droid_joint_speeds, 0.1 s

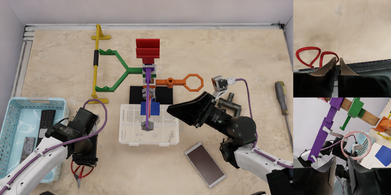R joints 19 84 24 79 -42 76, 276 -63 255, 45 86 24, 50 -2 -87, 26. L joints -25 75 44 -52 4 -25, 160 199 61, 7 -12 -99, -2 -99 12, 6. Camera -7 1 983, 40 2 -92, 0 -100 -2

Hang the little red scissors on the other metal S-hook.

[0.00, 0.00, 0.00, 0.00, 0.00, 0.00, 0.71, 0.13, -1.13, -0.29, 0.26, 0.89, 0.15, 1.00]
